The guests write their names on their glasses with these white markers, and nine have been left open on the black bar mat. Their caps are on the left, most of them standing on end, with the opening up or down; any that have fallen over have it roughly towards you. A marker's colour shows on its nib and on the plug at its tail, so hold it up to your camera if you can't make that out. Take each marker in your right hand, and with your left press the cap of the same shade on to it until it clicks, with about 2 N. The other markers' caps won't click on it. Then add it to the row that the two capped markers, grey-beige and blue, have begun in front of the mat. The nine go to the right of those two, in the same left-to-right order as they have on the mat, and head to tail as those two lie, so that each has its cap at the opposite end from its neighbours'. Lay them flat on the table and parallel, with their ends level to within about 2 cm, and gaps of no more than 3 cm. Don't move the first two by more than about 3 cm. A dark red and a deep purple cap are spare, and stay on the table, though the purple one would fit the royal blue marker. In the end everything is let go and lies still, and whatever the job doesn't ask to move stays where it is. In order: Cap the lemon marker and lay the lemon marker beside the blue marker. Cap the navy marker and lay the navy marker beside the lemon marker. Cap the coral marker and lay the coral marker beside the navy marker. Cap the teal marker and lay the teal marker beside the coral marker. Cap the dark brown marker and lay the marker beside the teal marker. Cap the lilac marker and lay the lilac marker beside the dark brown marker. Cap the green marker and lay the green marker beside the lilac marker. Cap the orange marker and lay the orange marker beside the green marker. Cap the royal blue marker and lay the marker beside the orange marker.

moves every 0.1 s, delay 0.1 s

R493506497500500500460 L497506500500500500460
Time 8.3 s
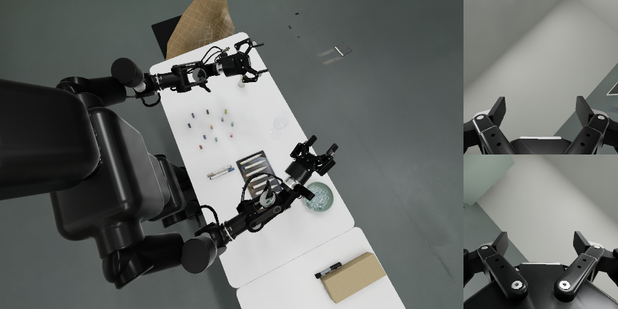C575 R571658307563474573538428442088e476682225 L529661386594467501475428565088e406680368

R486513494500499501460 L493511499500500501460
R474529488498496507460 L486527498498502505460
R464539483497493512468 L480536497496503507474
R461542481495489518480e478512458 L477541497493504513486
R463541481493487522491e485503458 L477541496490506518495
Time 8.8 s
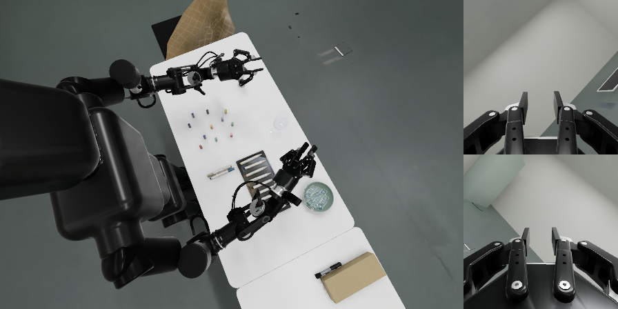C575 R557671302558487581556434449026e470687215 L521674385598478499485431571032e399682369

R465536482491487523500 L477538497489506520500
R466534482491488526500 L478536497489505521500
R467532483490489526500 L478534497489504521500
R468532483489490526500e507480467 L478534497489503521500
R467532483488492526500e511475468 L478534497489502521500
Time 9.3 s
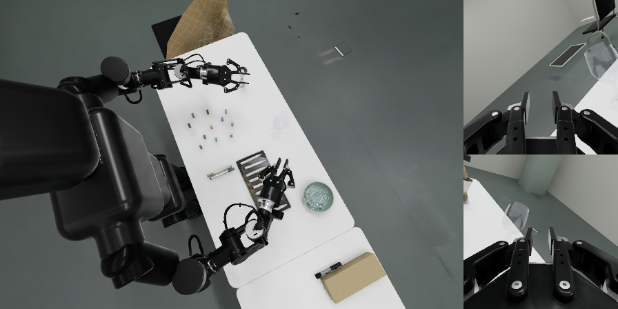C575 R538689295534523591590465475025e468683199 L510694383598516491516449585032e386680373

R468534482486493525500 L479534497489501521500
R468531483486494526500 L479534498489500522500
R468531484485495526500e522459479 L479534497489500522500
R471531482483496524500 L480532496490499522500
R473531480481497523500 L480533497491497523500e505484513
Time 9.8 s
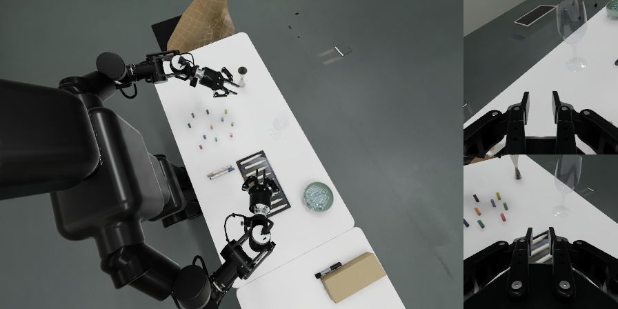C575 R519708287504557582599509489025e475669188 L499713381584551484530478593032e384675377

R470529483482498522500 L479535498492497521500e506484513
R469530482482499520500 L477538500494497520500
R465533483485500516500 L477539498495497516500
R463536483488500512500 L478537497496497511500
R468529487493500508500e498496495 L483529496497498507500e497495503
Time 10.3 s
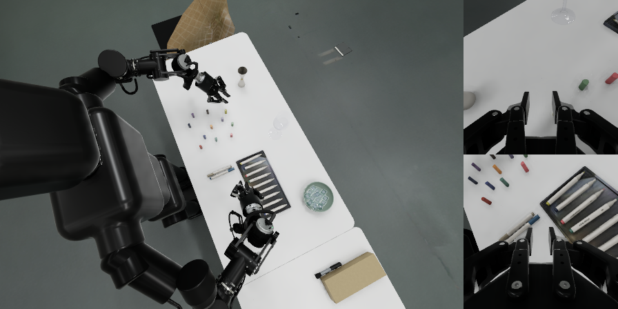C575 R503723279482574564592537484025e481660188 L489730380567572482529497596032e386672380

R478520490497500503500 L488520497499500503500e497492506
R492508494 L494509502
R497503497 L498503501
hold
hold
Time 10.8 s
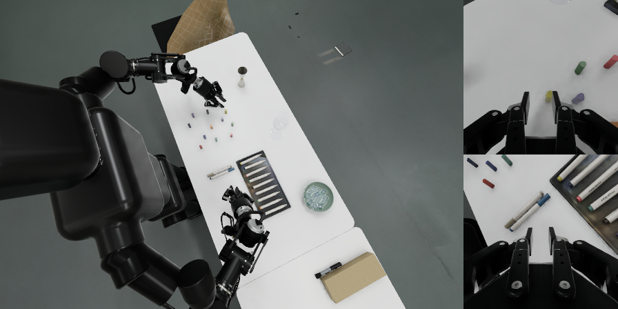C575 R496730275478576561590540482025e479660186 L485737379564574481528500596032e383670381

hold
L492500497
L485499494
L469498487
L456496481
L448497478e453479502
L448497478e456473501
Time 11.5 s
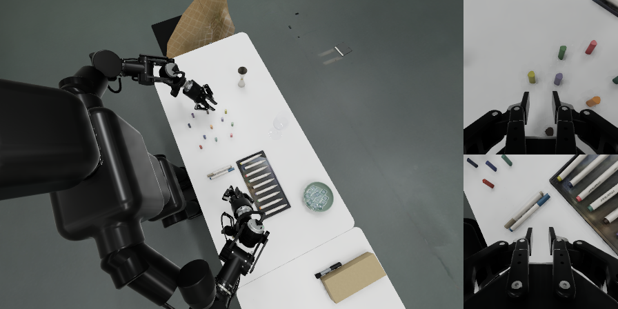C575 R496730275478576561590540482025e479660186 L469735372565574481528500596032e370667381

L460499483
L474500488
L489499495
L496500498
hold
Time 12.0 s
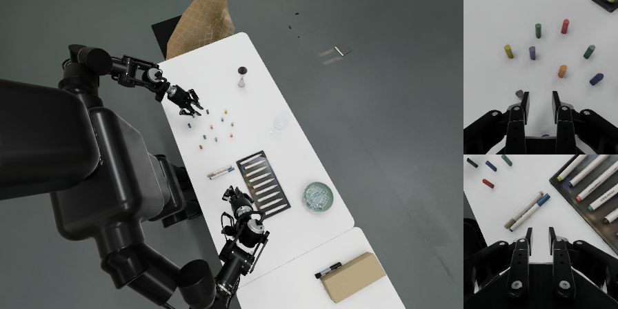C575 R496730275478576561590540482025e479660186 L457735367564575481528500596032e359660381

hold
L501498500
L501498500
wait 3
R503502508 L505500501
R507503515498501500500 L510501502
R514505528492508499500 L522502504
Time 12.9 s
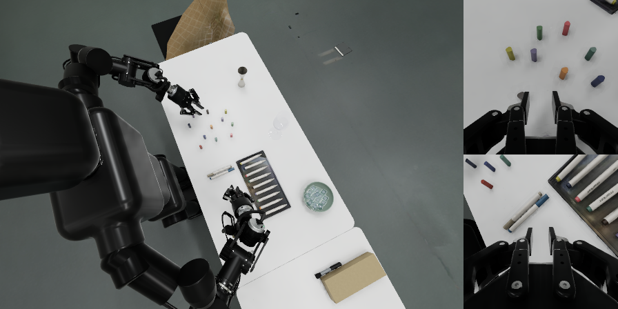C575 R497731277478577560590540481025e481659189 L458734368564574481528500596032e361661381

R519507537487514498500e535470542 L532503506
R523506539483517495500e535469554 L543504509
R527503541482519493500 L548506510
R524505542482521493500 L545510509
R520508543482522493500e508498575 L541514507
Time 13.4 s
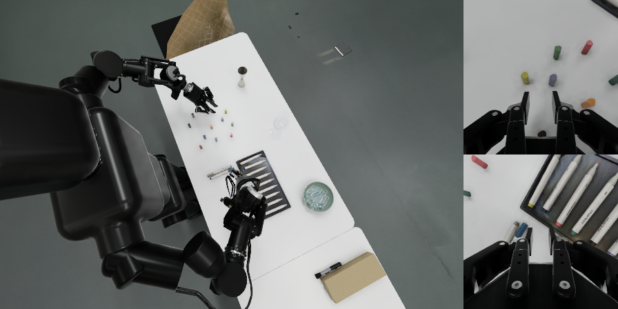C575 R508736294501592539577525441025e492653214 L478738373564574481528500596032e377669381

R516511543485520494500e500497577 L527518504e532506497
R517510542488516492500 L517519502e522504497
R512513531494509495500 L506518502
R507515523498502497500 L502514499
R504515510 L500511499
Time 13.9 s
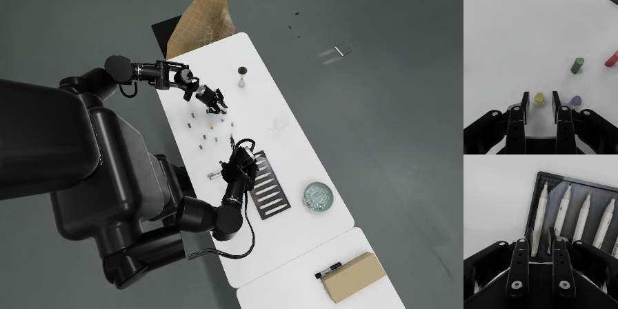C575 R516743310517596521560507420025e490653242 L486746375564574481528500596032e388673380

R498513504 L500508498
R498509501e497500507 L500506498
R498507500e498498506 L500505498
R501503501 L500505499
R500501502 L500504499
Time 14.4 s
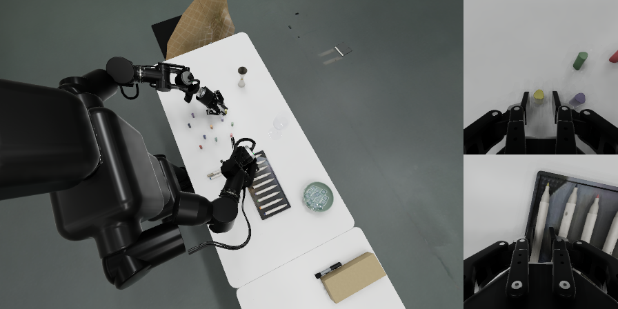C575 R516748311517596521560507420025e488655247 L486749375564574481528500596032e389674379

R500502502 L500503498
R499502502 L500503498
R499503501 L500504498
R498503501 L500504499
R498503500 L500502498
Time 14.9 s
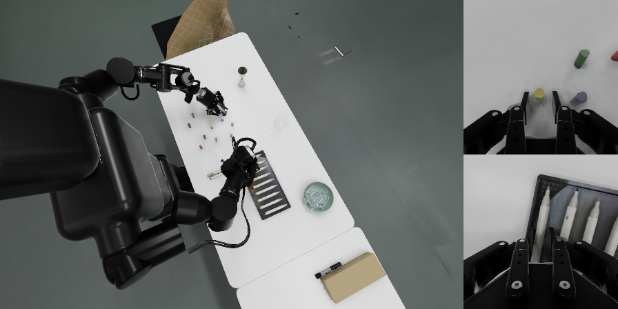C575 R517748312517596521559507420025e488655247 L486750375564574481528500596032e389674378

R497503499
R497503499
R497503499
R497503499
R497503499
R497503499
R497503499
R497503499
R497503499
R497503499
R496503499
R496503498
R496501498 L500501500
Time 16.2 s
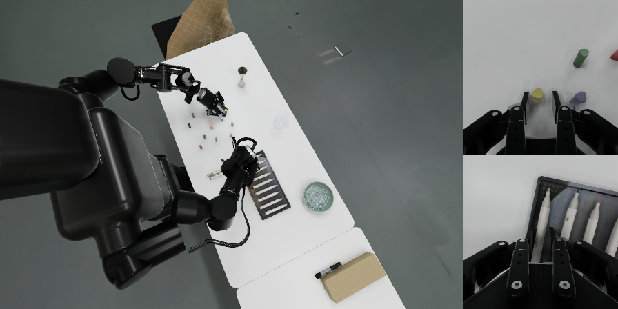C575 R517748312518596521559507420025e487655248 L486750374564574481528500596032e390674378

R496499498 L500502500
R497499498 L500502501
L499503502
L499503501
L498502501
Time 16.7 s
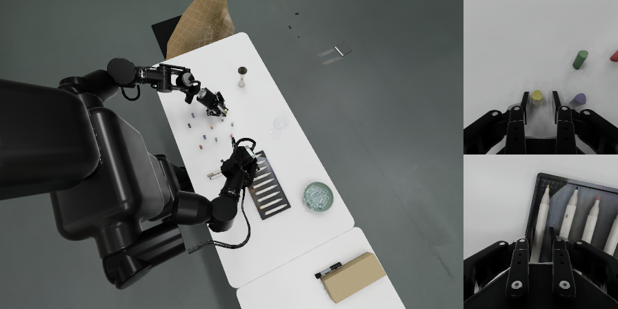C575 R516748311517596521560507420025e488655247 L487750374565574480529500596032e390674378

L498502501
L498503502
L498502501
L498502501
L498502501
L498502501
L498502501
L498502501
L498502501
L498502501
L498502501
L498503501
L498503501
L498504501
L498504501
L498504501
L497504501
L497504501
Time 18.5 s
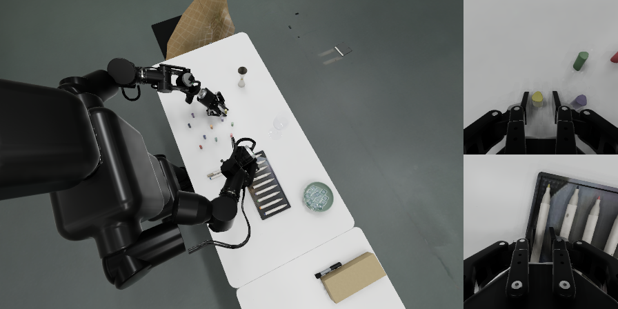C575 R516748311517596521560507420025e488655247 L487750374565573480529500596032e390675378

L497504501
L497504501
L497504501
L497504501
L497504501
L497504501
L497504501
L497504501
L497504501
L497504501
R500500500 L497501502
R500500501 L497498502
R500500501500500500483 L497498502500499501475
R500500500500500500483 L499498502500499500475
R500500500500500500490 L500499502500499500486
L500499502
L500499502
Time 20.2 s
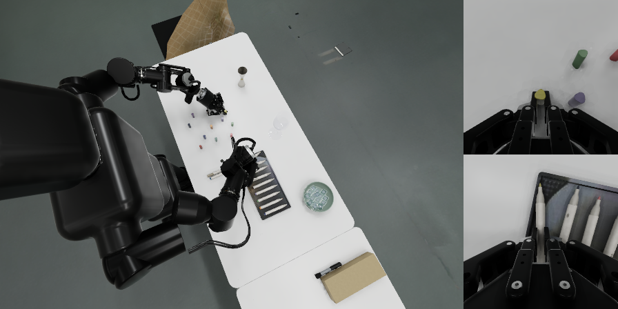C575 R516748311517596521560507420011e488655247 L486750374564574481528501596011e389674378

L500499502
R500500500500500500504
hold
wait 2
R500491500 L500489500
R500482500 L501479500
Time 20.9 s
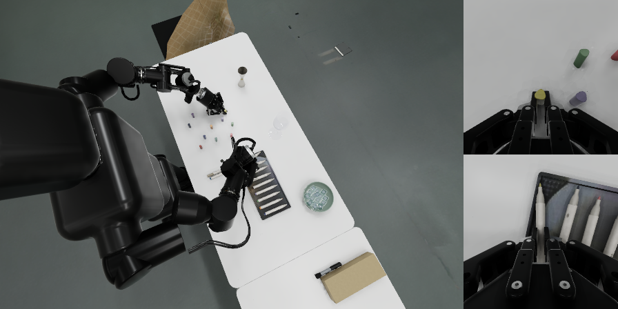C575 R516747311516597520560507420011e489654245 L486749374564575481527501596012e388674378

R501475501503490494500 L506464490493495496490
R501473501507479489500 L509454481486490493490
R500478500508472485500 L509460475479486491490
R501483499508469481500 L509469474473483490490
R498486499508468478500e507482475 L509476471469484490490
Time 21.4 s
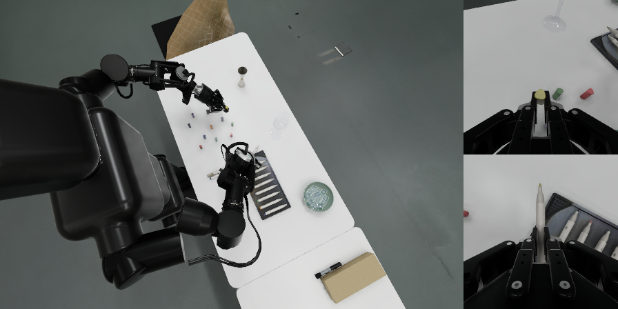C575 R516735313526588539586497449011e494646236 L490730366576560476509528596011e381676376

R497486498507470476500e505484479 L510477471468485490490e487518481
R496486499506471474500 L511479470467486491490e491518479
R496486500506472473500 L511480469467488491490
R495488500504475472500 L511480468466491491490
R495488501504477470500 L512480468466493492490
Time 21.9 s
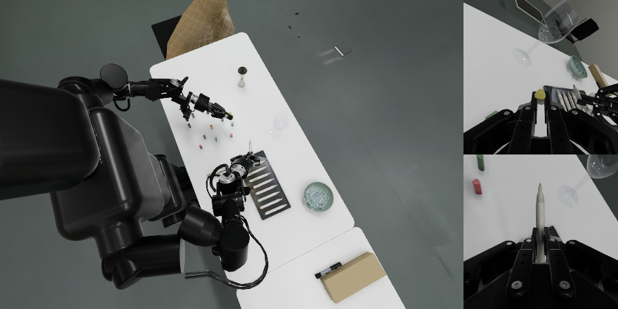C575 R516728314537565566589454496011e496642228 L495719350590528468499578563011e377686365

R492489505503482475500 L513485469475495494490
R491492506501488481500e499511496 L514489468483497496490
R490493510501493490500e499513494 L512496474491499498490
R491497509 L509502481
R494498506 L506502491
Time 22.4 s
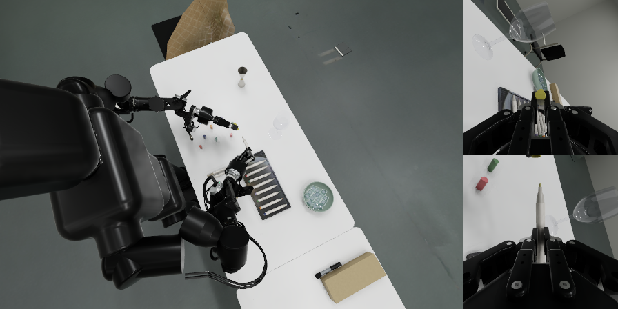C575 R513722317541551576571430510011e496644227 L501715337593513467501592540011e379692355

R496499503 L503500496
hold
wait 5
L503502496500499500490
L505505493500498499490
L504505492
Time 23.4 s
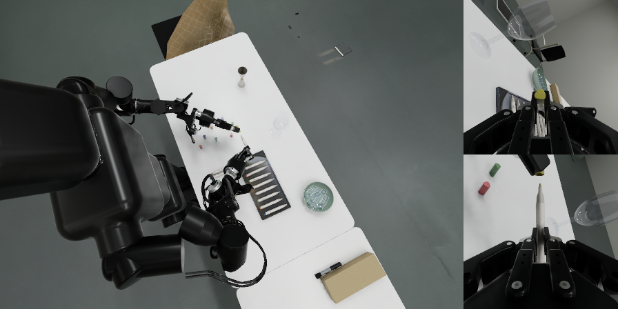C575 R511722319540551576571430510011e495644228 L503716335594513468501592540011e381693354

L503503494
L502499496e502497507
L501497497e501496509
L500498497
hold
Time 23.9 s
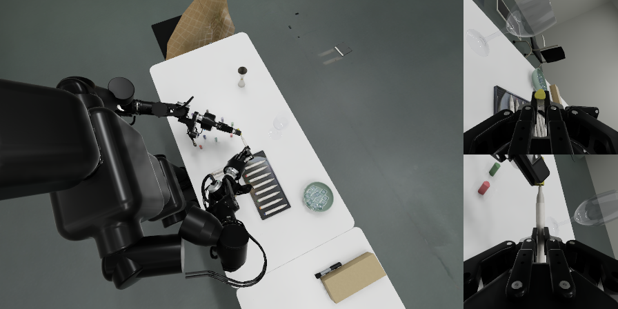C575 R511722318540551576571430510011e495644228 L504716332594512468501592540011e382693354

L501501499
L502503497
L501502498
Le501498505
Le501498505
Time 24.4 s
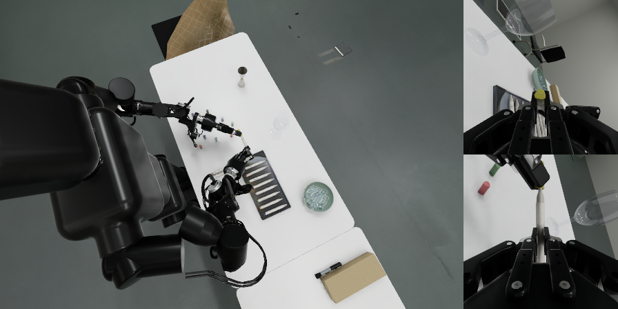C575 R511722318540551576571430510011e495644228 L504717332594512468501592540011e383693353

hold
L502502497
L504504493
L506504489
L506505488
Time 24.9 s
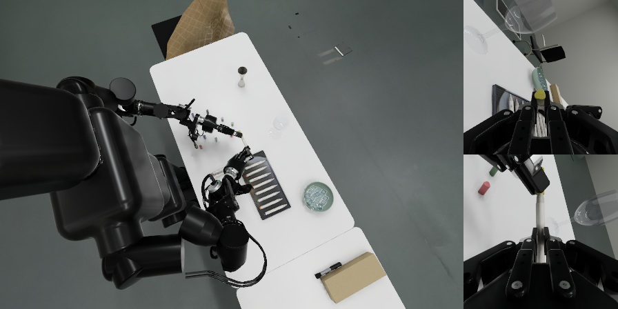C575 R511722318540551576571430510011e495644228 L505718330594512468501592540011e384693354

L504503492e506498504
L501502496e504497508
L499501499
L498500500
hold
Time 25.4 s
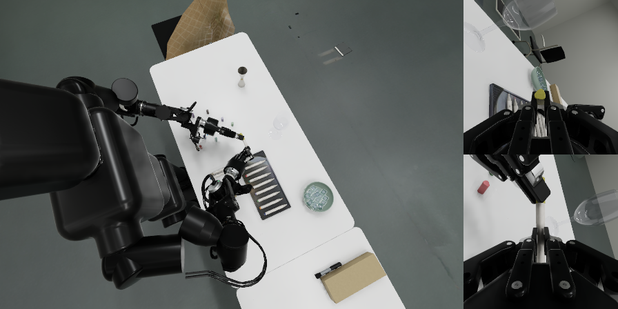C575 R512722318540551576571430510011e495644228 L507718328594512469501592540011e386693354

hold
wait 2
L499501500500500501520
L499501500500500501520
R495504493499499499500 L491500503500500500516
R489508486497498499500e499511483 L484498507
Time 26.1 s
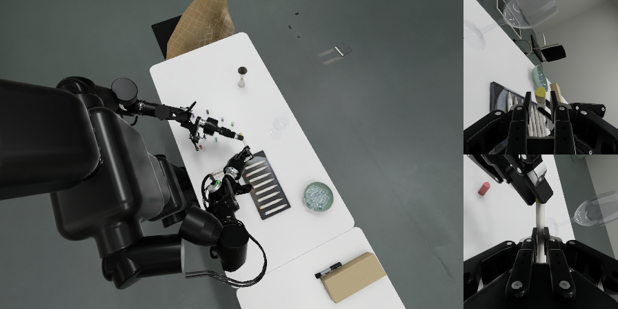C575 R510722319540551577570429510011e496643227 L505719328594513468501592540029e383691356

R484514478486491497500e501496483 L468503515505500502500
R483517472476484496500 L455506522509500505500
R487511477473477493500 L453511524518500510500
R491506482473473493500 L458511521524501512500
R491505483473470494500 L461508519526504513500
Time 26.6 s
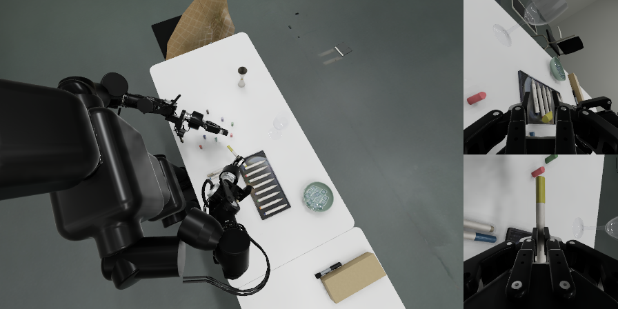C575 R501730308523573564557437552011e496636227 L487722336591529471492582557030e369686363

R492504485475469495500 L462509519526506515500e483470527
R492506485478468497500e492480524 L464508519526507515500
R492508485479466500500e493491524 L464508518526509516500
R492511483480466503500 L464508518524510516500
R492511485483465504500 L465507519523512516500
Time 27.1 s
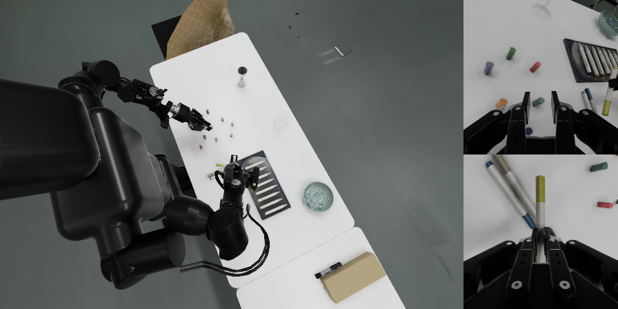C575 R493734298494595532507468595011e492624240 L467729346574565483483543589030e362672375

R490515484485466507500 L464508519522513517500
R488518483486468509500 L465507519521514517500
R490524486491479507500 L463508520517512515500e508470519
R492527490496490504500 L461509521514510513500e504464518
R494523493498497502500 L469507518509506508500
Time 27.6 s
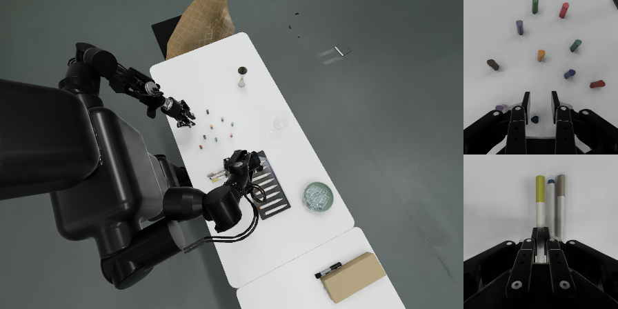C575 R488744290473596501458488590011e489634252 L444735356546589497499503600030e363658383

R497518497 L479504512503503503500
R500512499500500500514 L489503506
R500509499500500500514 L496501503
R500504500500500500510 Le505493504
R500502499 Le505493504
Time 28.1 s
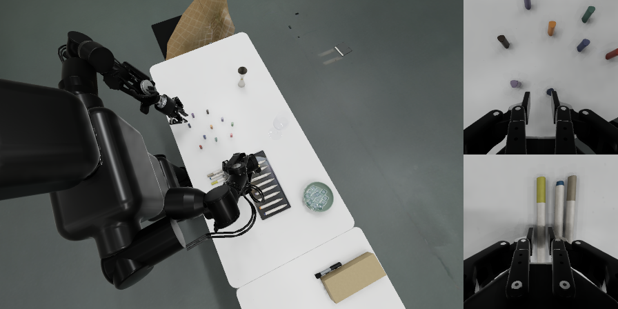C575 R486749289472596500458488590024e488640253 L439736359543590498502502600030e362651386

L502499503
L502499502
hold
hold
hold
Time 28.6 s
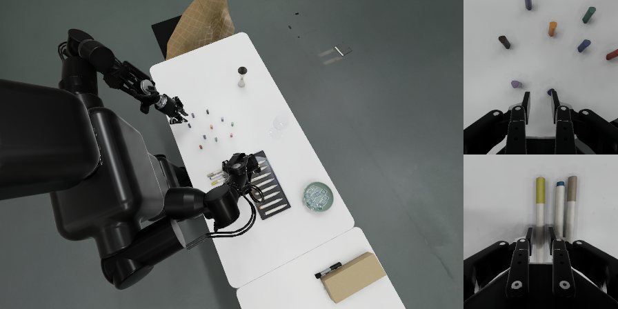C575 R487749289472596500458488590024e488640253 L439736359543590498502501600030e363650387

hold
hold
hold
R504492500
R507484501
R519479507505501490500
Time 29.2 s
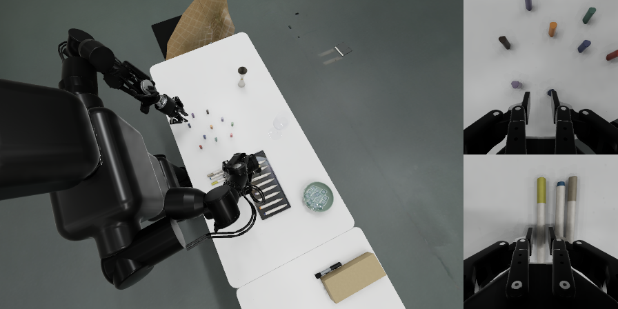C575 R488747289472596500458488590024e488637252 L439736359543590498502501600030e363649387

R529478513509500481500
R531480515512500473500
R529485515514500469500
R524489512512499470500e502489493
R523491511511499472500e502503498
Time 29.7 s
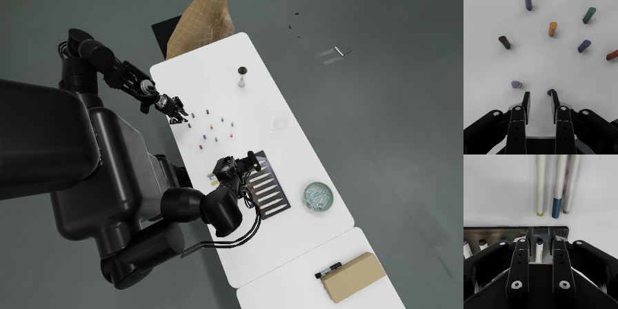C575 R503740296516597519454490588024e489625250 L439736359543590499502501600030e363649387

R516495510507500483500
R511499506502500492500
R509499505501500496500
R503500501
hold
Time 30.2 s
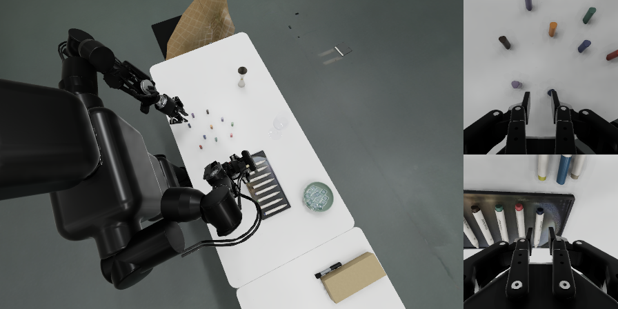C575 R511738300538588528452493587024e489627250 L439736359543590499502501600030e363650386

hold
R505501503499500503500 L502502494
R511503506498500505500 L504504489
R520506511494500512500 L505515485
R523511513490499518500 L505525487
R521513513493500513500 L502524493e509514498
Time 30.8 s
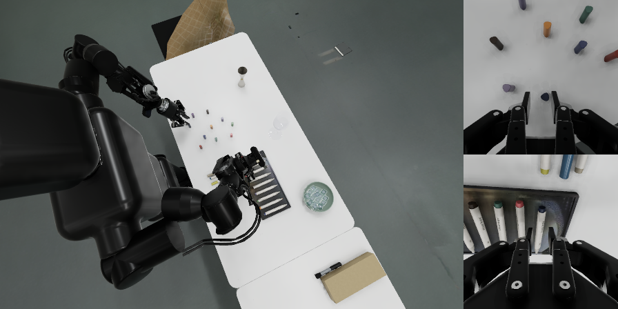C575 R515740302525595520451494587024e489630251 L441740356543590499502500600030e365655386

R513518509496500509500e496540508 L500519496e508507500
R502519504499500505500e498531502 L501513498
R499516500 L500510498
R498511500 L501507498
R500506501 L500505498
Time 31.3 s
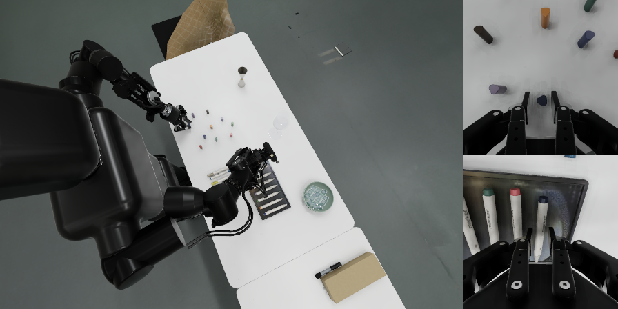C575 R520747305514598516452493587024e487643254 L441748356543590499502500600030e367660385

R499503500500500500483 L500502497500500499477
R499501500500500500483 L500501498500500499477
R499500500500500500490 L500501497499500500486
L500500497
L500500497
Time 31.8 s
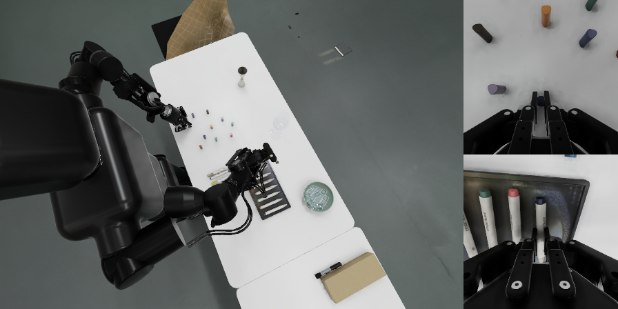C575 R520748305514598516452493587011e487643254 L441749355544590499501500600011e367660384

hold
R500500500500500500504
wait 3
R500494500 L500492500
R500487500 L500483500
R504476503503494497500 L515467501500499498490
R506470505507489494500 L529456499498499497490
R508474505511482489500e513475473 L546458497494497492491
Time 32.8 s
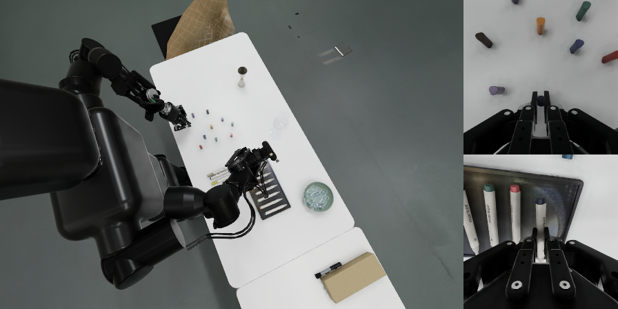C575 R520741306516596521444491583011e489638251 L445738353543590496500505600011e369658386

R508482506513476485500e513484469 L555466497491495489491e525494508
R505489506514476485500 L557474495487493489491e526496506
R506492506513476483500 L557478497486493488491
R508494506511477480500 L556480495484493489491
R507497507511479479500 L555481495483493490491
